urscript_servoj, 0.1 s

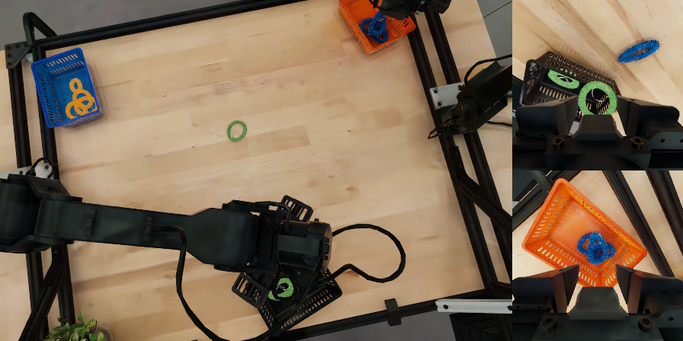R joints -64 91 64 -62 0 -119, 246 -343 94, 0 0 -100, -57 -82 0, 45. L joints -16 130 113 -53 11 22, -198 -23 96, -29 -26 -92, 74 -67 -4, 45. Camera -130 9 714, 15 -2 -99, -20 -98 -1
servoj([-1.1140, 1.5840, 1.1195, -1.0878, 0.0025, -2.0716]) # right
rq_move(110) # right
servoj([-0.2844, 2.2640, 1.9659, -0.9192, 0.1882, 0.3769]) # left
rq_move(111) # left

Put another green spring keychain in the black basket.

servoj([-0.3261, 2.3161, 2.0322, -0.8913, 0.2203, 0.4449]) # left
rq_move(253) # left
